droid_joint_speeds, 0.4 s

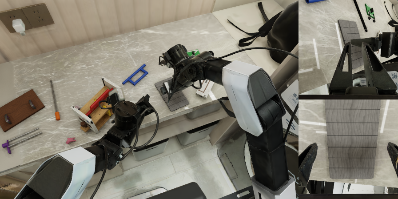R joints 16 126 -102 39 -4 7, 462 -213 45, 38 6 -92, 14 -99 0, 98. L joints -49 129 -76 -37 12 -48, 420 -85 102, 75 -57 -35, -19 -68 71, 18. Camera 81 10 675, 49 -16 -85, -31 -95 0

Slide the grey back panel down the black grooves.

[-0.02, 0.07, 0.13, -0.22, 0.01, -0.02, 0.02, 0.00, -0.01, 0.00, 0.01, 0.01, 0.00, 0.83]
